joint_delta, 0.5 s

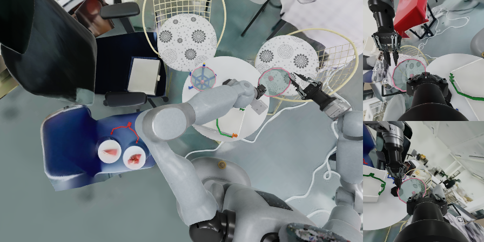R joints -27 51 10 104 -1 -24 -50, 613 -90 303, 66 63 -41, 71 -36 60, 25. L joints 122 55 -77 -101 -38 4 20, 540 -5 210, 34 -54 -77, -71 39 -59, 5. Camera 221 327 1141, 12 2 -99, 20 -98 0

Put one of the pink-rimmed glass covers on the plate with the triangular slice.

R536525465464480502494499 L500500500500500500500495
